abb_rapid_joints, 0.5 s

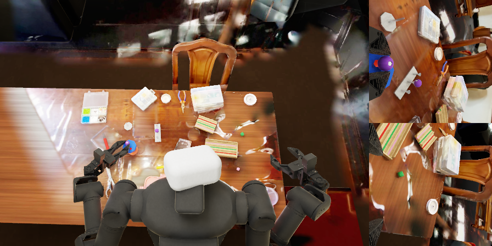R joints 32 -8 -59 -138 -3 43 77, 269 -445 232, 75 31 -58, 38 -93 -1, 92. L joints 39 20 32 -113 15 6 -55, 323 347 119, 72 -54 -42, -60 -80 0, 24. Camera -5 8 1345, 35 1 -94, 2 -100 -1
T_ROB_R: MoveAbsJ [32.0,-8.2,-59.4,-138.2,-2.6,42.9,77.0], vmax, fine, tool0;
T_ROB_R: g_MoveTo 92.4;
T_ROB_L: MoveAbsJ [39.1,20.2,31.8,-112.5,14.8,5.9,-54.5], vmax, fine, tool0;
T_ROB_L: g_MoveTo 23.8;

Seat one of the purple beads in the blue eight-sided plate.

T_ROB_L: MoveAbsJ [39.7,22.1,30.6,-112.3,15.4,6.6,-52.8], vmax, fine, tool0;
T_ROB_L: g_MoveTo 0.0;
